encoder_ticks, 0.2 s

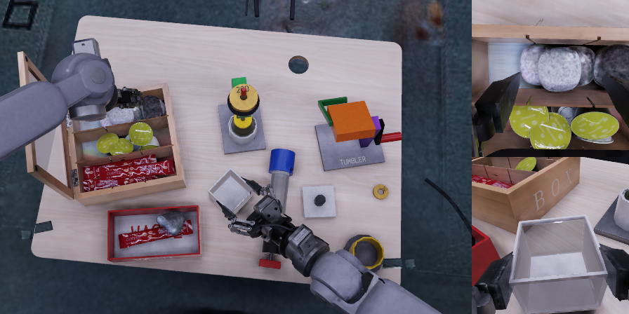R joints -46 44 -32 104 36 -2 4, 422 28 54, 57 72 -39, 78 -62 0, 70. L joints -36 -47 93 -84 -152 24 -49, 576 292 95, 25 7 -97, 28 -96 0, 75. Camera 169 -5 1165, 29 3 -96, 9 -100 0
1522,2545,1679,3227,2462,2023,2098,70,1639,1517,3106,1098,315,2316,1486,75

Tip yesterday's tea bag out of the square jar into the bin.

1519,2549,1676,3215,2457,2035,2096,35,1639,1517,3106,1098,315,2316,1486,76
